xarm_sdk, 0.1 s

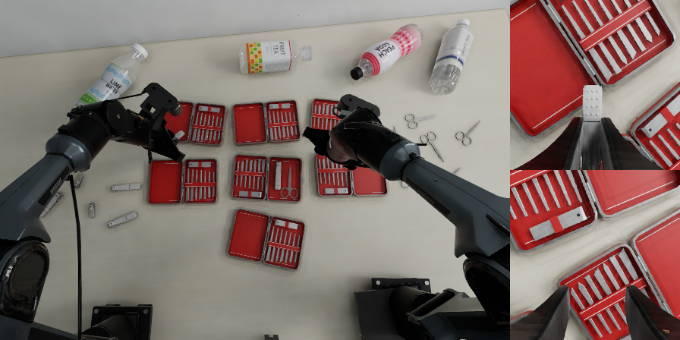R 336 -202 64, 14 -14 -98, -57 -82 4, 42. L 407 176 61, 17 -25 -95, -72 -70 6, 12. Camera 156 -4 702, 24 -1 -97, -9 -100 -1
right.set_servo_cartesian([335.9, -201.9, 64.2, 177.7, -11.4, -34.0])
right.set_gripper_position(361)
left.set_servo_cartesian([407.1, 176.1, 60.6, 176.7, -17.0, -44.8])
left.set_gripper_position(106)

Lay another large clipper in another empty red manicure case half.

right.set_servo_cartesian([351.9, -244.0, 70.4, 177.3, -12.3, -42.9])
right.set_gripper_position(367)
left.set_servo_cartesian([428.0, 136.8, 77.4, 178.9, -19.0, -35.6])
left.set_gripper_position(0)
